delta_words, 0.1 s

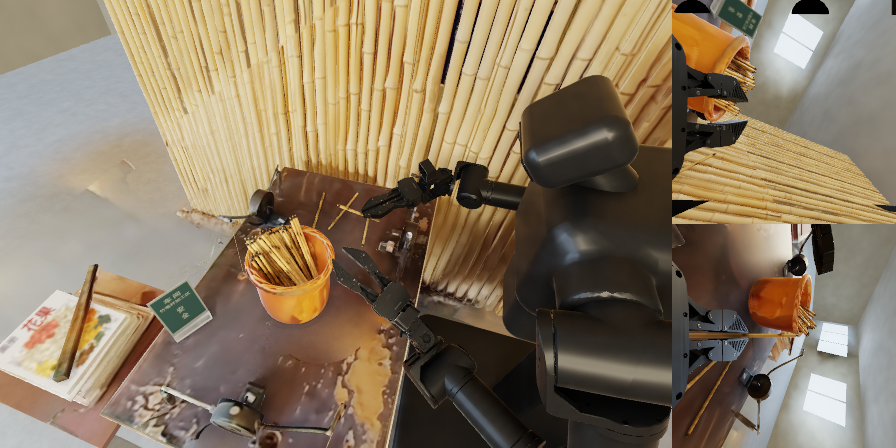R 95 704 728, -91 26 -32, -37 -20 91, 8. L 14 604 474, -75 -31 59, 67 -37 65, 31. Camera 840, 0 72 69, 100 0 0

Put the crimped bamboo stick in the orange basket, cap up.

R right 8 up 18 near 3 tipnear 7 cw 1 close 8 L right 13 down 3 away 33 tipaway 3 cw 7 tipright 5 close 1
